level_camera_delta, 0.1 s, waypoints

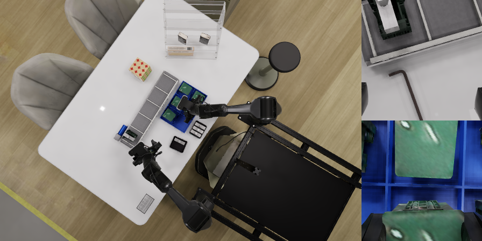R 44 1099 125, -30 94 17, 48 0 88, 50. L -178 1025 -86, -28 88 37, 79 -1 62, 79. Camera 1187, 0 100 5, 100 0 0

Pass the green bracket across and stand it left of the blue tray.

R493440493488507503485 L501504501500500499501
